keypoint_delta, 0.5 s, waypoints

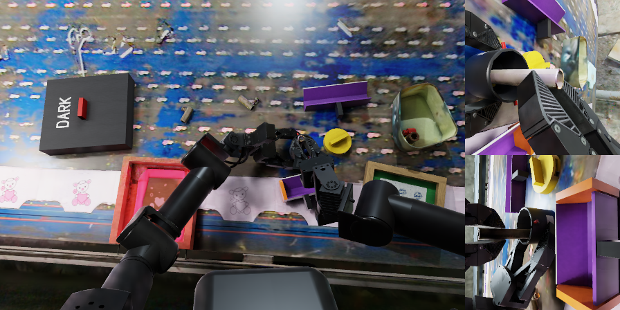R 119 902 301, -17 63 76, -98 0 -21, 18. L 136 1000 314, 89 46 7, 7 0 -100, 72. Camera 1015, -8 95 29, 100 8 0

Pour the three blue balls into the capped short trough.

R526505503484504493520504501 L500500500497500541503500459
